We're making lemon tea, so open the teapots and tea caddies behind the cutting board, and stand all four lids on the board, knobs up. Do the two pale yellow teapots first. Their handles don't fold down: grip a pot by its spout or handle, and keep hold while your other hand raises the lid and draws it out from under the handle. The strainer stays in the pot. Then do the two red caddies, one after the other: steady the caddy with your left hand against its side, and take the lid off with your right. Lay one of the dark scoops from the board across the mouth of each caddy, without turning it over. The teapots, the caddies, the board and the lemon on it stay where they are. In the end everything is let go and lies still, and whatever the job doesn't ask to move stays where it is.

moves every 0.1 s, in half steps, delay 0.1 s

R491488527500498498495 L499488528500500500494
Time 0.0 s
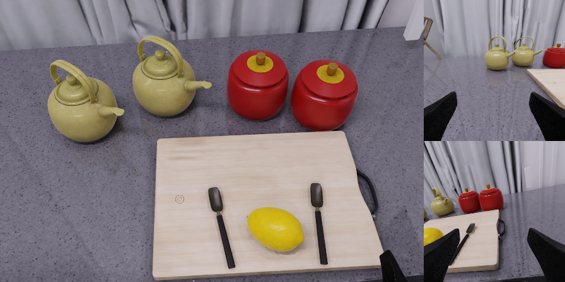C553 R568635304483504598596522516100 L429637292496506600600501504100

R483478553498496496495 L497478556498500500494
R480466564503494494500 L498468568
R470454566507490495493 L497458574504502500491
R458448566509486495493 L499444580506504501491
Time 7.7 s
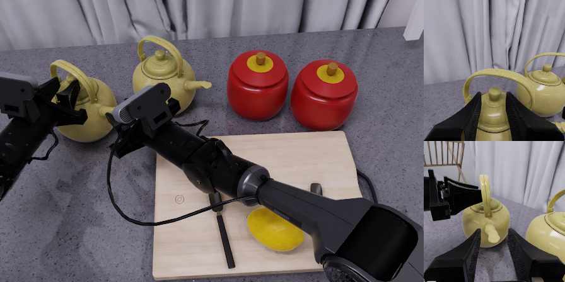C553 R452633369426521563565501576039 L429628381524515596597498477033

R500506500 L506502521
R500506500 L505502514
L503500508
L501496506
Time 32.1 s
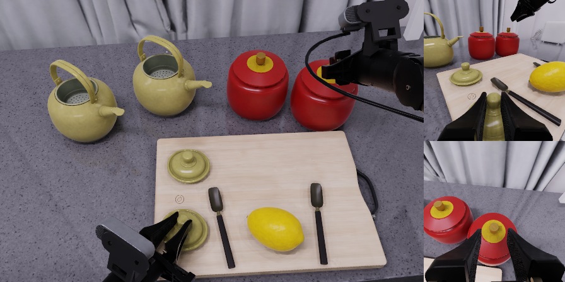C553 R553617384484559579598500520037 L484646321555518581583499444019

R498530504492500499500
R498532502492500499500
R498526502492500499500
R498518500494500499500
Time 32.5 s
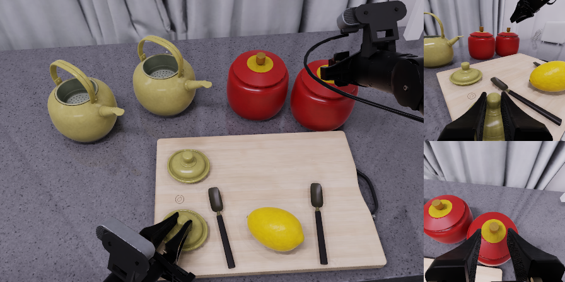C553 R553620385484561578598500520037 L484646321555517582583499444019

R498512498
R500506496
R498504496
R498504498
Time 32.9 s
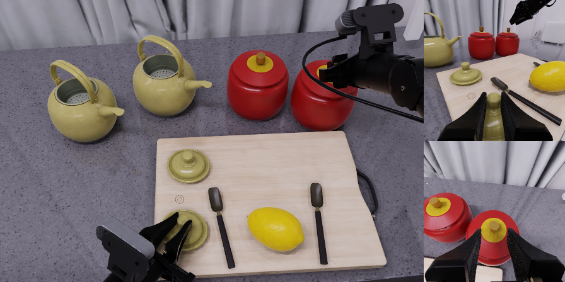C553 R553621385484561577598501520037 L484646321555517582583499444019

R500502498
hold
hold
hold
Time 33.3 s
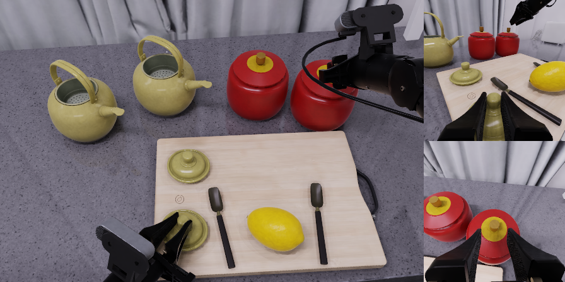C553 R553621384484562577598501520037 L484646321555517582583498444019

L500500500500500500521
L500500500500500500521
L500500500500500500512
hold
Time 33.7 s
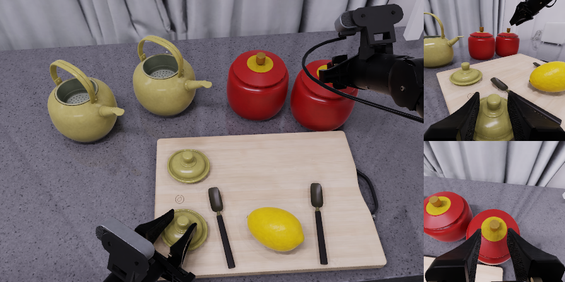C553 R553621384484562577598501520037 L484646321555517582583498444039

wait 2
L498484498
L495466493
L500450498
L505442507
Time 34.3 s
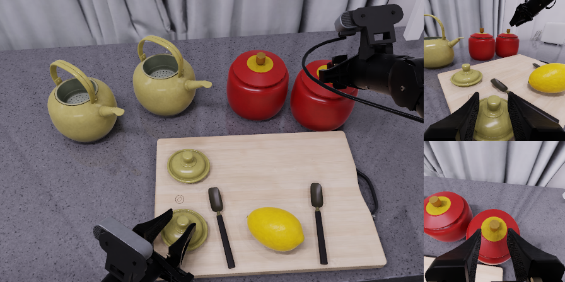C553 R553621384484562577598501520037 L484644320555518582583498444039

L525434532
L541430554
L550436565500502502500
L554450565
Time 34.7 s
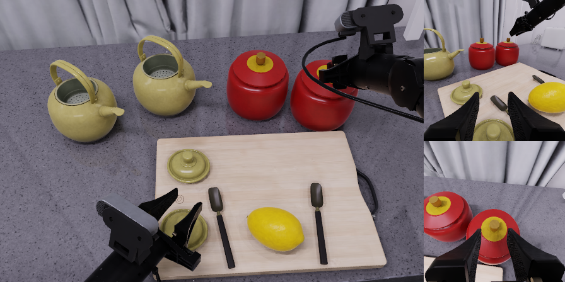C553 R553621384484562577598501520037 L488634326555517582583498444039

L555464561
L559474560
L563478560500504502500
L565478562
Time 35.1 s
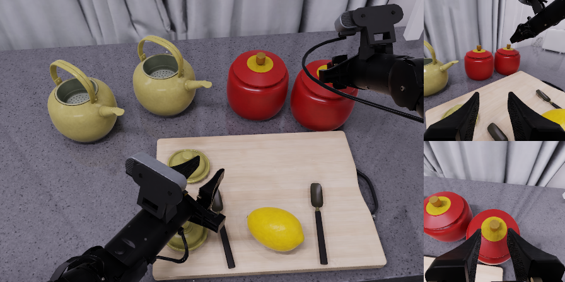C553 R553621384484562577598501520037 L498629338556519581583498444039

L546480540
L549478539502504500500
L554476543502506500500
L563474554502506500500
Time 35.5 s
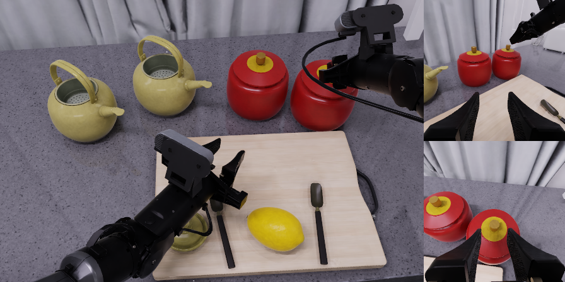C553 R553621384484562577598501520037 L505630347556520580582498443039

L567476554502506500500
L570476551504506498500
L557474537504504498500
L557474535504504498500
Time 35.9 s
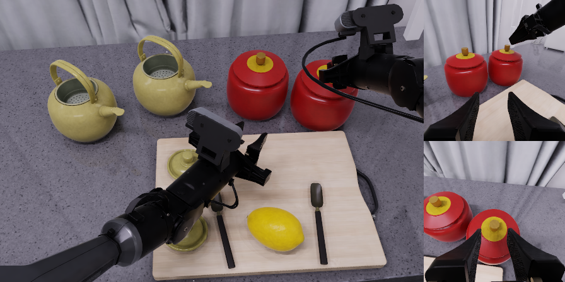C553 R553621384484562577598501520037 L516633357558522579581498441039

L559472538506504499500
L559472538506504497500
L555472531506504497500
L548466526506504497500
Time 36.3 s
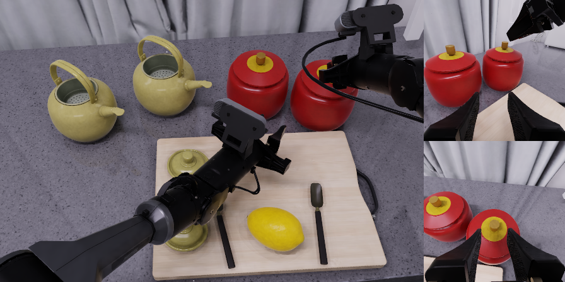C553 R553621384484562577598501520037 L524638364559523578580499440039

L544460522508504497500
L539452518509504495500
L535448515509504495500
L526442506509504495500
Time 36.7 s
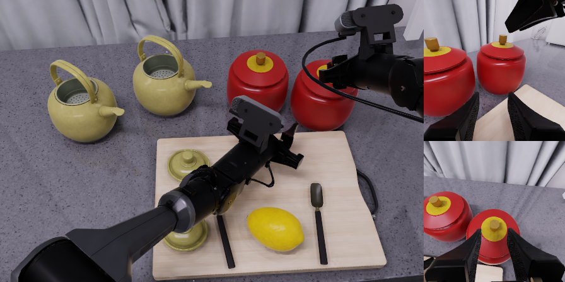C553 R553621384484562577598501520037 L531643369559524577579498439039

L522438504509502495500
L522434502509502495500
L518430500511502495500
L516430499511502495500
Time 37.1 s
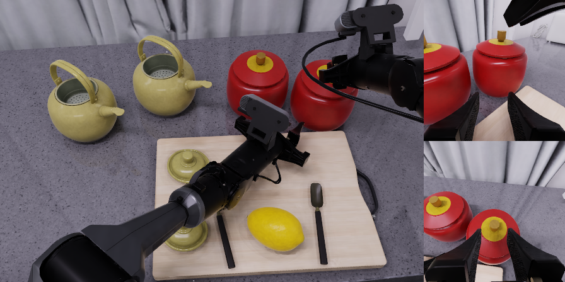C553 R553621384484562577598501520037 L534645372560525576579499438039

L514430499511502493500
L514428499509502493500
L516428499509502493500
L516426499509502493500
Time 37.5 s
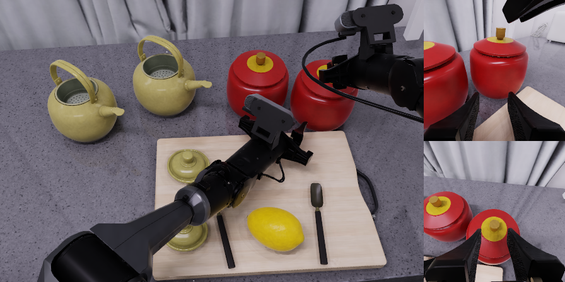C553 R553621384484562577598501520037 L536647374560525576579499438039

L512424497509502493500
L509422493509502493500
L505420490511502493500
L505418490511502493500
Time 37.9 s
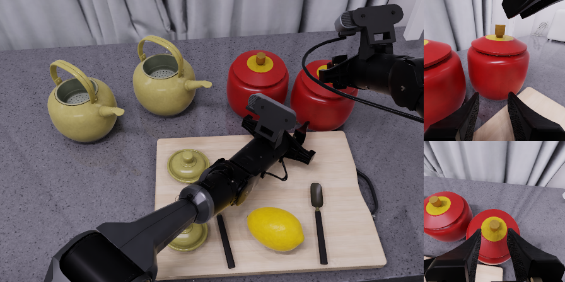C553 R553621384484562577598501520037 L537648374560526576579499438039

L505416490511502493500
L503422490509502493500
L501436492509502495500
L498462496504500496500
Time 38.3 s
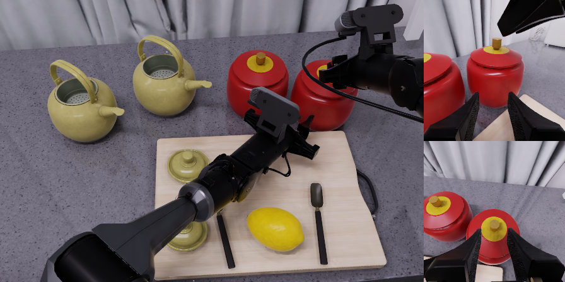C553 R553621384484562577598501520037 L538639374561521576578498437039

L500490500
L500506500
L500508500
L500506502
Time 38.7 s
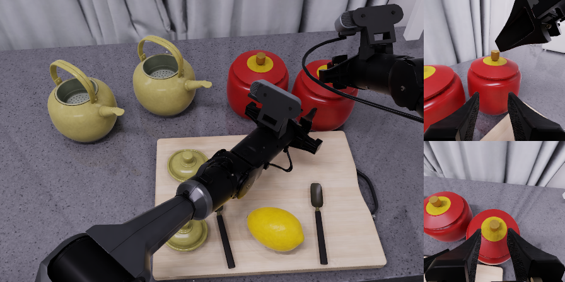C553 R553621384484562577598501520037 L538637373562520576578499437039

L500506502
L500506500
L500504500
L500504500
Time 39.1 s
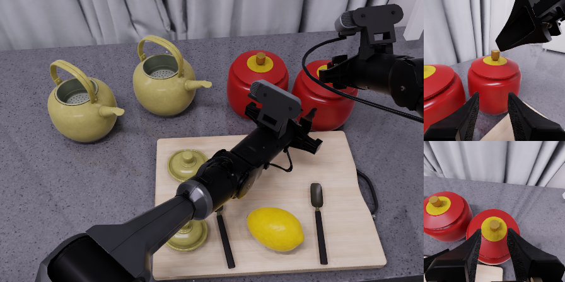C553 R553621384484562577598501520037 L538637373561521576578499437039

L500504500
L500504500
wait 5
R499508510 L504520504
R500518522 L507536509
R499524530 L511544511
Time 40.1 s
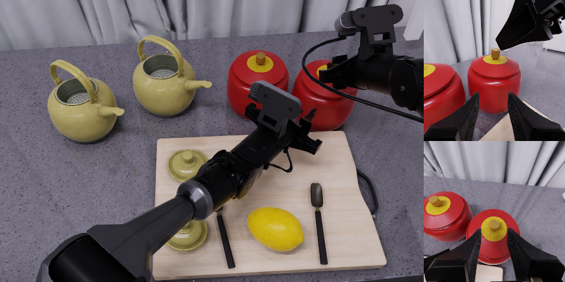C553 R553623385484563576598501520037 L539640374561522576578499437039

R497524536 L511540511
R495508530 L507516509
R493502528506500501500 L509502509504500496500
R494498526508500501500 L509496511506500497500
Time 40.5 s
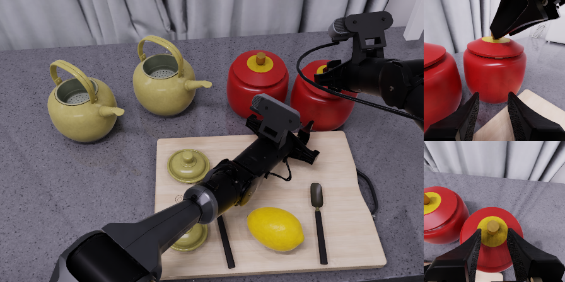C553 R553628388485565575598501519037 L539648375561524576578499437039

R494498526508500501500 L509494511506502497500
R492496521506498501500 L507494507
R493490515506498501500 L507492509
R495484510506498501500 L509488513
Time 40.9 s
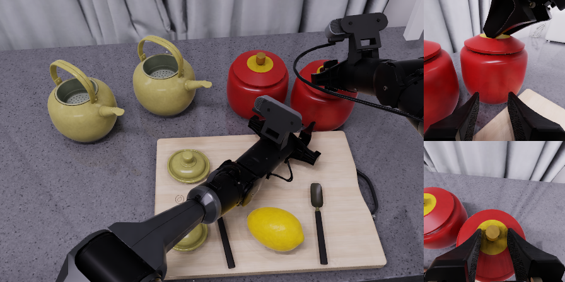C553 R553630391485564575598501519037 L541650376562523575578500437039

R495484508506500499500 L509486515
R495484506506500499500 L509486515
R495484506506500501500 L507488515
R493486505506498501500 L503490510
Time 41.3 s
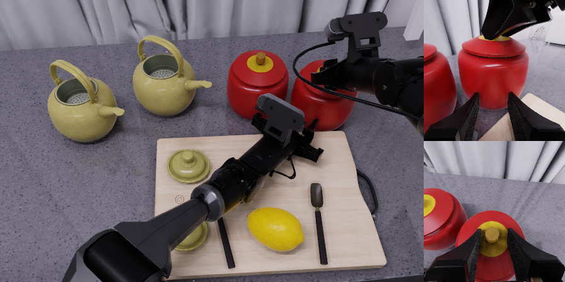C553 R553630392485564576598501519037 L543649378562521576578499437039

R496488504 L501490506
R496492502 L500490504
R498496500 L498490504
L498490504
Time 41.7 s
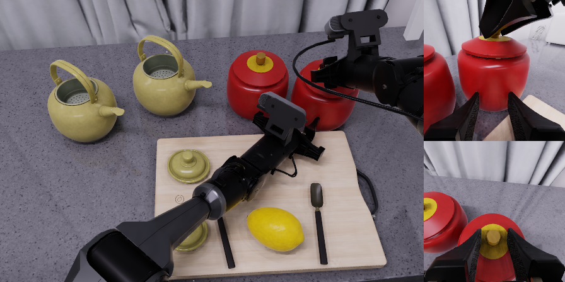C553 R553629392485562577598500519037 L543649379562521576578499437039

L498490504
L498490504
L498492502
L498492502
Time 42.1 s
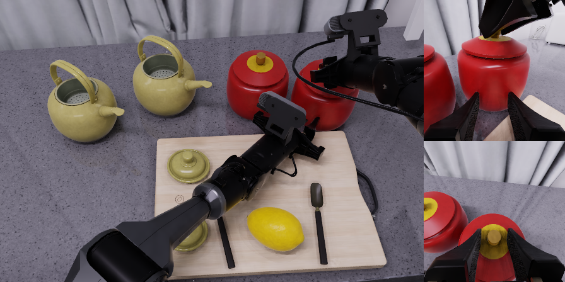C553 R552629392485562577598500520037 L543649379562521576577499437039

L498492502
L498492502
L498494502
L498496500
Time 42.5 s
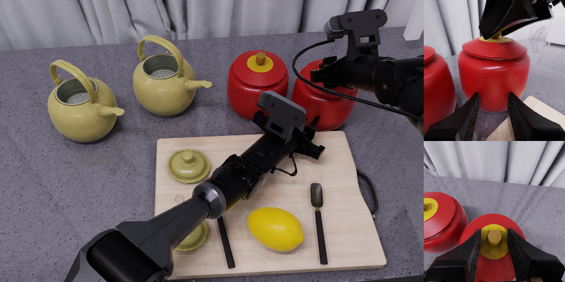C553 R552629392484562577598500520038 L543649379562521576577499437039

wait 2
R500500500500500500492
R500500500500500500492
R500500500500500500485
R500500500500500500485
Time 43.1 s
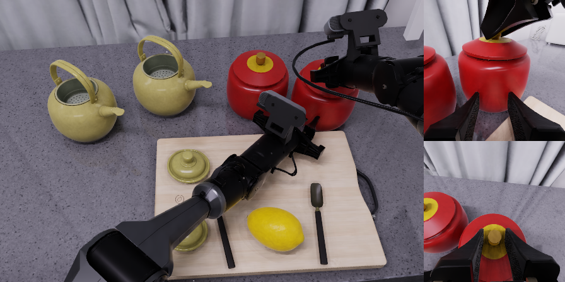C553 R552629392484562577598500520028 L543649379562521576577499437039

R500500500500500500485
R500500500500500500488
R500500500500500500489
R500500500500500500493
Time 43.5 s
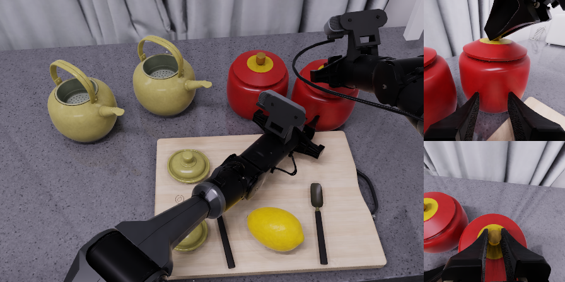C553 R552629392484562577598500520018 L543648379562521576578499437039

R500500500500500500493
R500492500500500500493 L502502500
R500484500 L502500502
R500474498
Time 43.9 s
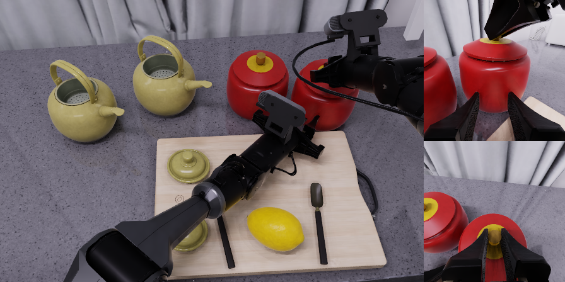C553 R552629392484563576598500520018 L543648379562521576578499437039

R500464498
R500464500
R500464500
R500464500
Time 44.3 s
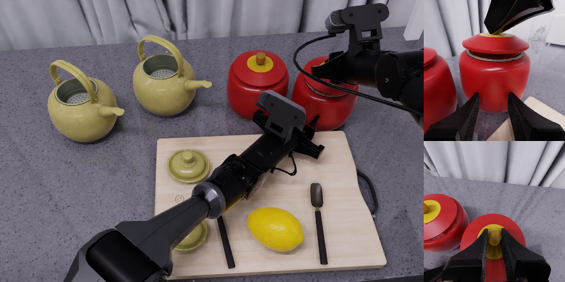C553 R552626392484563576598500520018 L543648379562521576577500437039

R500464500 L502502502
R500464500
R500464500 L502504500
R502464500 L502506500
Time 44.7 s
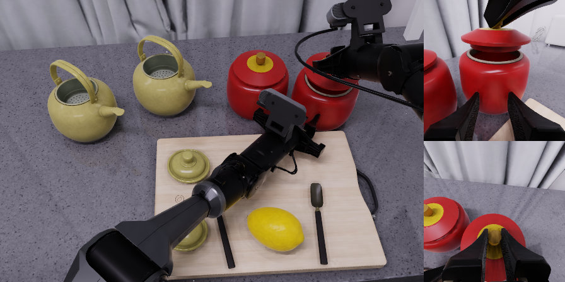C553 R552623392484564576598500520018 L543647379562520576577500437039

R502470500 L500506500
R502476500 L500506500
R502482500 L500504500
R502482502 L500504500
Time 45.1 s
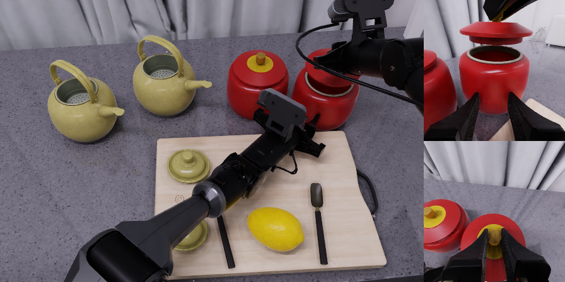C553 R552621392484564576598500520018 L543647379562520576577500437039

R502484502 L500504500
R502488500 L500504500
R502494500
hold
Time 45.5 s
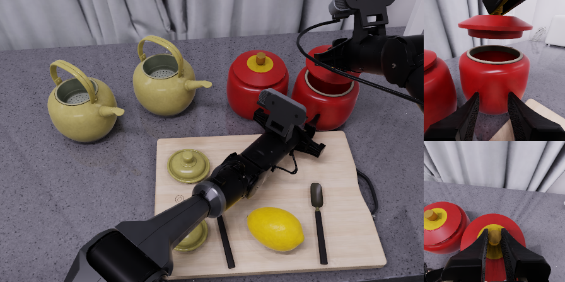C553 R552619392484563576598500520018 L543647379562520576577500437039

hold
hold
hold
hold
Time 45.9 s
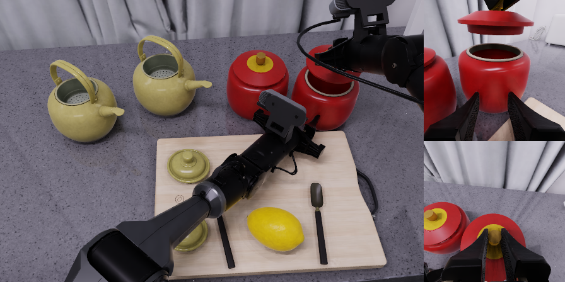C553 R552619392484563576598500520018 L543648379562521576577500437039

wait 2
L491494489
L482492478
L465482469500500500500
L453462464500498498500
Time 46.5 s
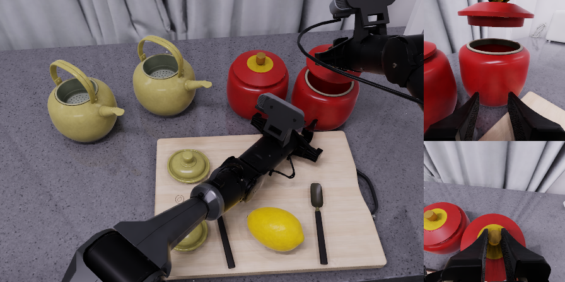C553 R552619392484562576598500520018 L542650377562523575577500437039

R491496471500498500490 L443450467500498498500
R481494442500494500490 L438446472502496500500
R476494432500494500490 L442456479
R468496429500492500490 L447470483500496502500
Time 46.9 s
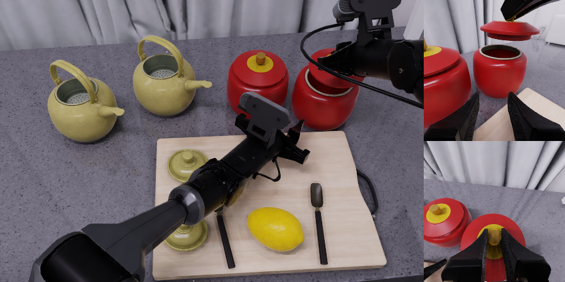C553 R552617386484563576598500521018 L533643372560524576579498438039

R467504427500490500490 L451480487498496502500
R467512423500488500490 L451488491498496504500
R477514448500492498490 L465496493
R478530452498492500490 L464504497497496506500
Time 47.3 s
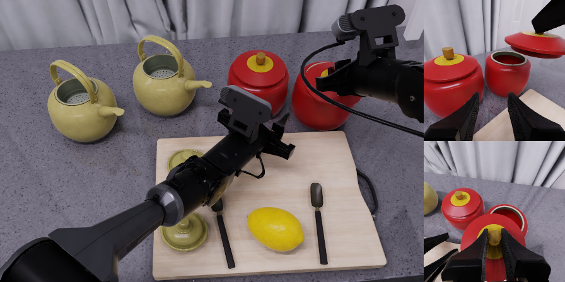C553 R547615372479562576597501526018 L524637371558524578580498441039

R479548448498492498490 L460508498495496506500
R479556450496492498490 L460512498495496506500
R482568456496492498490 L455512504495494506500
R485580463498494498490 L455514506493494505500
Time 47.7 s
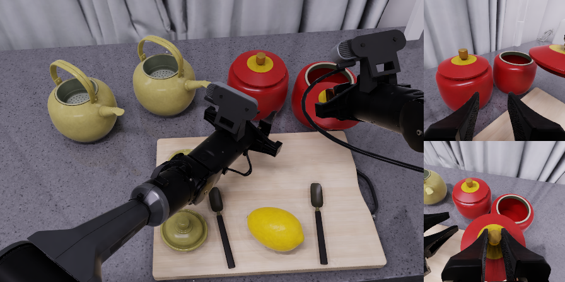C553 R545618363476562575596501529018 L519635371556525579582499442039

R492588477 L457518508493494505500
R497594490 L459522508493494505500
R500586502 L463524509496494504500
R501580506 L467526509496494504500
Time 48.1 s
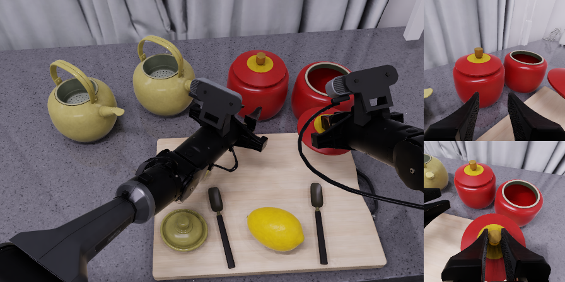C553 R545628358475561575595501531018 L512635372553527581584499446039

R501576510 L473526510496496504500
R503576510 L475522508496496504500
R501566510494502497490 L484518505
R501562508492502497490 L486520503
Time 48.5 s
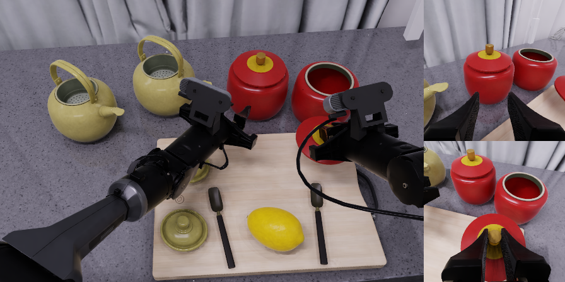C553 R545635358475560576595501531018 L507636374550528582586498448039

R501560508494502497490 L488522503
R497556506494498497490 L488522503496498504500
R498556504494498497490 L492520501
R498556504492498497490 L496520500
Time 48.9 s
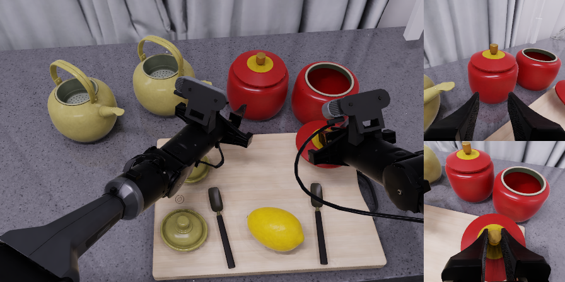C553 R546638359476560576595500530018 L506637375549529582586498449039

R498554504492500497490 L498520498
R500556504492500497490 L498520498
R500556504492500497490 L498520498
R498552504494500497490 L498516498
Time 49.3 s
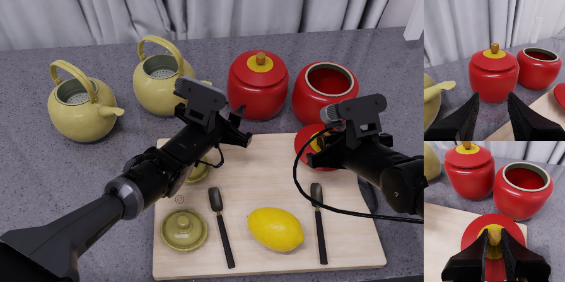C553 R546641359476560576595501530018 L505637375549529582586499449039

R498546504494498497490 L500514498
R498540502494498497490 L500510500
R498538502492498495490 L500506500
R498538502492498495490 L500506500
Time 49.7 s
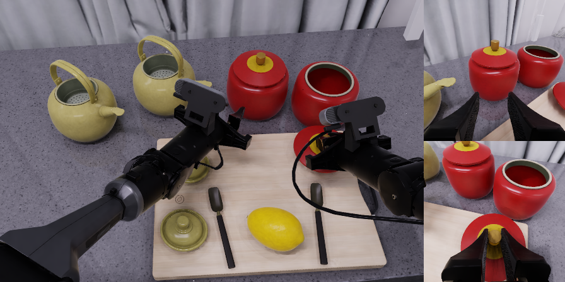C553 R546642359476560576595501530018 L505638374549530582586499449039

R498538502492500497490 L500506500
R500532500494500497490 L500504500
R500520500
R498508500
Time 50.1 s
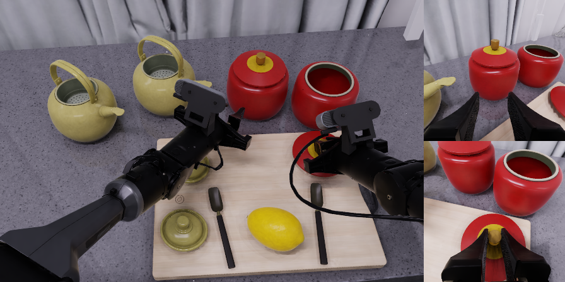C553 R546646359476562575595501530018 L505638374549530582586499449039

hold
hold
hold
hold
